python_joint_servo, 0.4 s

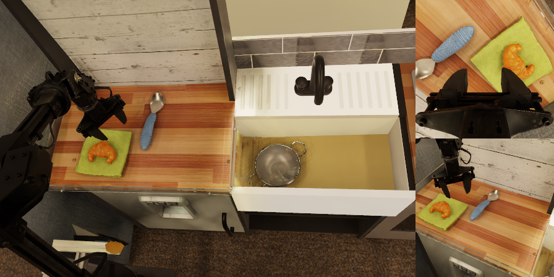R joints 14 14 20 -2 53 -30, 309 73 71, 2 0 -100, -72 70 -1, 43. Camera -2 -251 700, 40 18 -90, 7 -98 -17
arm.servo_j([0.249, 0.252, 0.353, -0.037, 0.932, -0.522])
arm.gripper.move(0.043)

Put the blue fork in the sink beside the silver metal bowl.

arm.servo_j([0.170, 0.302, 0.311, -0.038, 0.937, -0.302])
arm.gripper.move(0.044)
